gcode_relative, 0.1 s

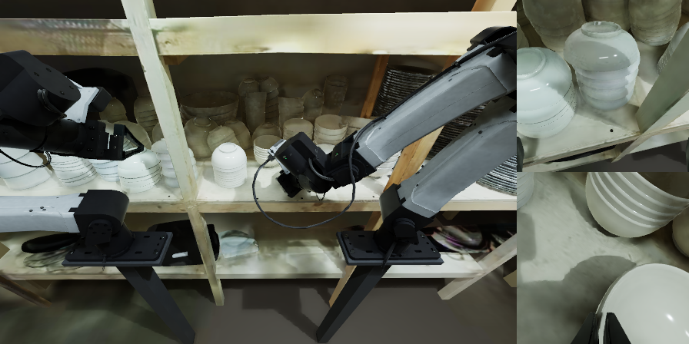R 198 -91 69, 80 23 -55, 51 -76 41, 7. L 123 300 209, 77 -20 -61, -21 -98 5, 98. Camera -256 -4 427, 79 -1 -61, -1 -100 1

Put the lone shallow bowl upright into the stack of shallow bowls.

T1 G91 G1 X-3.6 Y1.0 Z13.5 A1.4 B-1.6 C0.9 S0.0
T2 G91 G1 X0.6 Y-12.4 Z-2.8 A-1.1 B0.1 C-0.9 S98.2
